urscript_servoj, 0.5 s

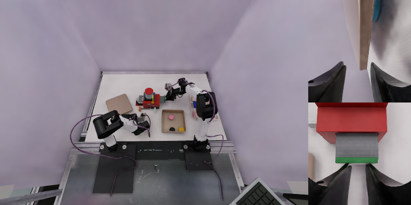R joints 12 117 81 -34 -55 -64, 392 -99 85, 4 84 -54, 100 -5 -1, 21. L joints -61 98 30 -23 -76 1, 225 243 68, 84 48 -25, -22 -11 -97, 40. Camera -164 14 945, 51 -1 -86, 0 -100 1
servoj([0.2161, 2.0337, 1.4200, -0.5961, -0.9585, -1.1109]) # right
rq_move(193) # right
servoj([-1.0602, 1.7064, 0.5249, -0.4035, -1.3200, 0.0095]) # left
rq_move(138) # left

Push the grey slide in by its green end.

servoj([0.2801, 2.0451, 1.4264, -0.5048, -0.9417, -1.0127]) # right
rq_move(141) # left
